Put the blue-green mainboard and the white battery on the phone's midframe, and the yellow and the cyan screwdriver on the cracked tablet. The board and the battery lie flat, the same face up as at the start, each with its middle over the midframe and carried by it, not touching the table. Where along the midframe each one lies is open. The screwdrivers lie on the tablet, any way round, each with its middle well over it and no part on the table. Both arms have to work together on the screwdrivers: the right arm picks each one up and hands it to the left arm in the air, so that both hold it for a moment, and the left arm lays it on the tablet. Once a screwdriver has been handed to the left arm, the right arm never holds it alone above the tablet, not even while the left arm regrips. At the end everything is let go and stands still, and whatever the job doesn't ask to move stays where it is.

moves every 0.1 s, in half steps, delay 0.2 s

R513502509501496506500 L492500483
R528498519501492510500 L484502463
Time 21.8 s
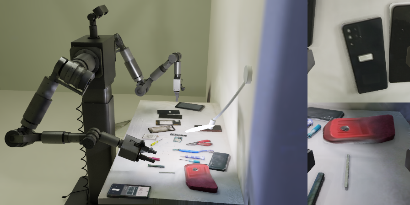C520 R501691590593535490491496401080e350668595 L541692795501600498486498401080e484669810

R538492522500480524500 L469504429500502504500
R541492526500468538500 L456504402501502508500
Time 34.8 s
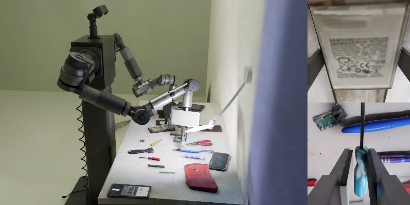C520 R540698646493597478596501470011e480650628 L520713722487599496527499404063e491663788

hold
hold
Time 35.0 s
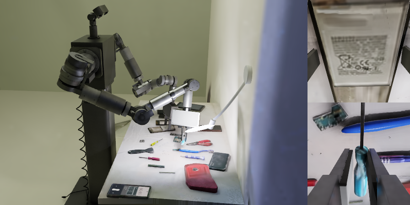C520 R540698646493597478595501470011e480650628 L520713723487599497527500404075e490663788

hold
hold
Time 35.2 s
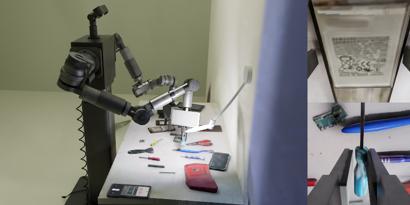C520 R540698646493597478595501470011e480650628 L520714723487599497527500404074e491663788

R495500515500508500490 L500484500
R491500529500516500490 L500466500
R488500537500534502490 L505444493498484500500
R488500539500550502490 L509430489498466500500
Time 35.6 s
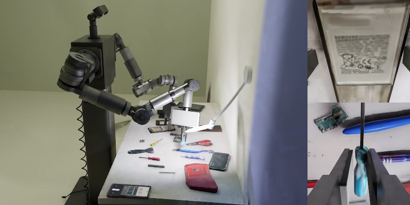C520 R539698648491597478593500464011e480649630 L520711723487599497526501404074e491662787

R490498537500556500490 L514438482498452498490
R489498533500562500490 L518448478498442498490
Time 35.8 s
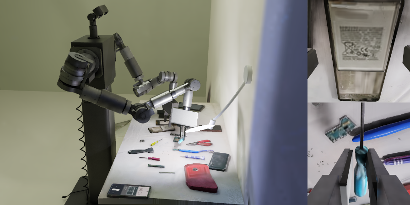C520 R537698652486597480584501446011e480647634 L521703722487599496539501408074e492661785

R489498531502562500490 L521458474498440500486e512482481
R491498531502562500490 L525462469498440500488e518476484
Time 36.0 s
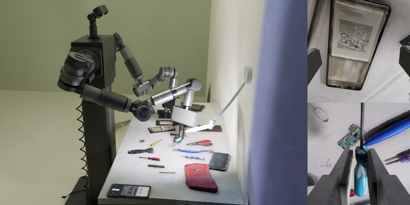C520 R536698656482597483568500426011e481645636 L523698720489599493559501419066e492660782

R491498531502562502490 L529466469500440498485
R491498531502562502490 L524470461500440500488
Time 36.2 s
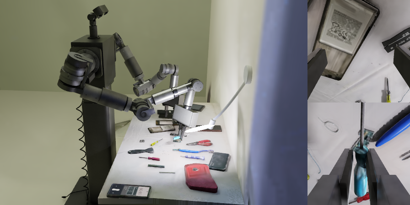C520 R535698659478597488547500412011e481644638 L526694717491599490577500436055e493658780

R491500529502562500490 L513478450498446500489e507478467
R491500529502562500490 L506484439498452500492e509478471
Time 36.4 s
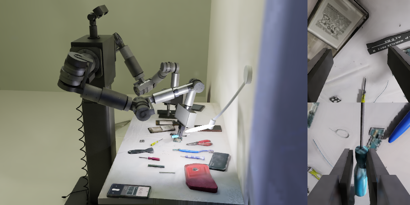C520 R535697662476597494524500403011e481643640 L529691714494599489590500456045e493656776

R491502531500564500490e492514499 L501494454500474500500
R489502531502562500490e488518497 L494500458
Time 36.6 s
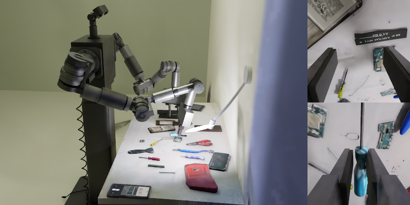C520 R534697665475597500499500400011e480643640 L530689708496599487597500476038e493655773

R491502525500560500490 L496502476
R491502527500564502490 L497498494e520486516
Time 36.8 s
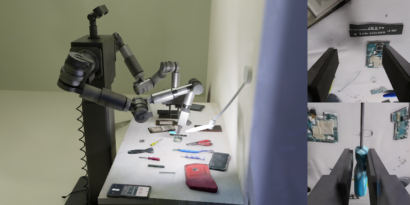C520 R533697669477597506475500403011e479645641 L529689703497599486597500478038e493653770

R491502529502564502490 L500498500e525486524
R491502529502562500490 L507500507
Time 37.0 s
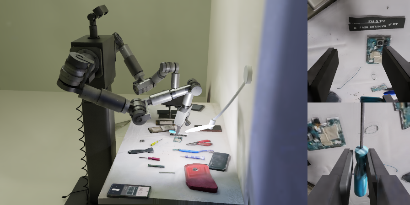C520 R532697671478597512451499413011e476647642 L528689701496599485597501478038e494652771

R489502531502562500490e469532507
R487502531502562500490e468534503
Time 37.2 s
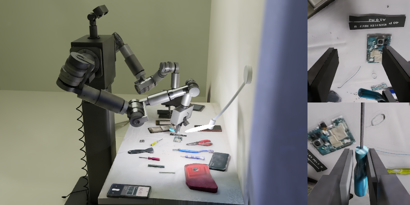C520 R532697674482597517431499428011e473650644 L529689702497599486597500478038e496651772

R490504523498562500490
R491504527500562500490 Le513490513
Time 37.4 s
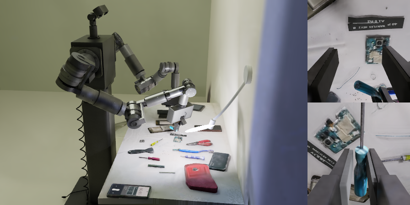C520 R531697677487597521415500448011e470653646 L529689702497599486598500478038e496651772

R489502533502562500490 Le513490513
R487502533502562500490e461526514 L504500504
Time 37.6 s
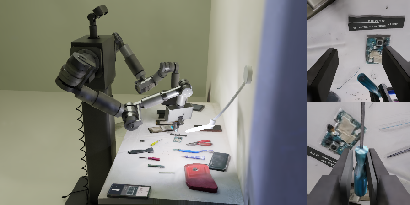C520 R531697679492597523404499471011e465655649 L529689702496599486597501478038e497651773

R484500542502558500490e466528503
R484504540498554500490
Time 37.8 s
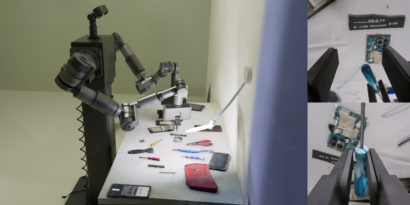C520 R529696684498597525400499496011e461658651 L529689702497599486598500478038e497650773

R484502544500530500490
R484500542e497508494
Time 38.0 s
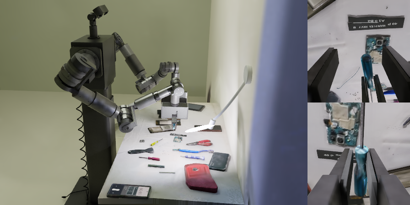C520 R528697687504597524402499519011e458660652 L529689702497599486597500478038e497650773

R492500521e503504492
hold
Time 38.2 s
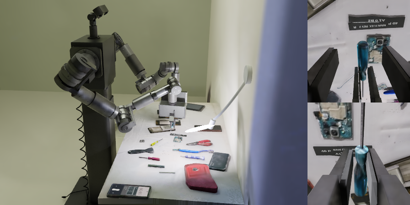C520 R526697693504597525402499521011e457661652 L529689702497599486597500478038e497650773

hold
hold
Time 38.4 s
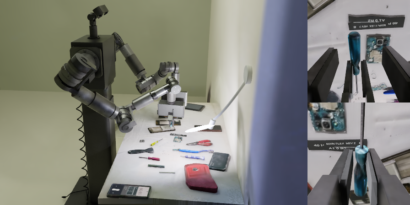C520 R526697693504597525402499521011e457661652 L529689702497599486597500478038e497650774

L498508498
L496518498
L494530497500500500494
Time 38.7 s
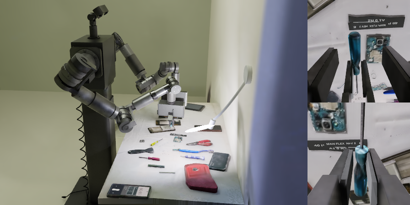C520 R526697693504597525402499521011e457661652 L529689702497599486597500477038e497651774

L491540495502500500494
L492534497502500500494
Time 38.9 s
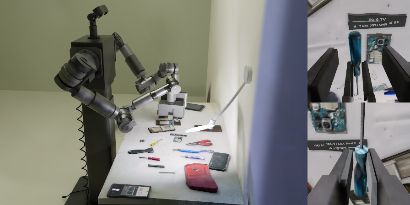C520 R526697693504597525402499521011e457661652 L529692701497599486597500478034e496652774

L494524497
L496512498500500502470
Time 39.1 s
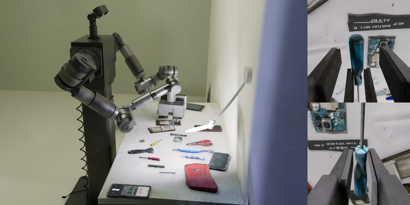C520 R526697693504597525402499521011e457661652 L528696701497599486598500478030e495653774

L498504500500500502471
L500500500500500500489
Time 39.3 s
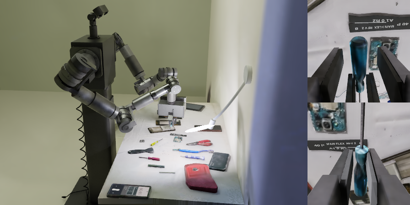C520 R526697693504597525402499521011e457661652 L528697700497599486598500478013e495654774

L500500500500500500489
L500500500500500500489
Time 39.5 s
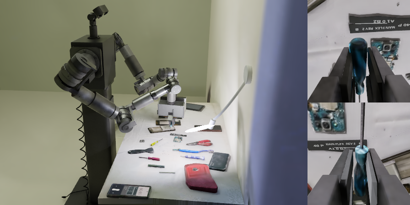C520 R526697693504597525402499521011e457661652 L528698700497599487598500478013e495654774

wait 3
R500500500500502500526
R500500500500502500526
R495490486500500500512e513508469
R489480473e519512454
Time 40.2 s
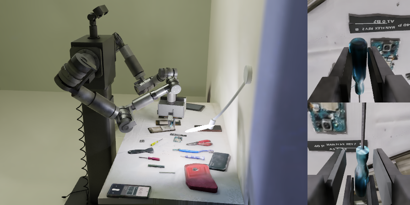C520 R526697693504597524402499521036e458661650 L528698700497599487598500478013e495654774

R468490439492508499500 L504500516
R438498424490514501500 L507500533
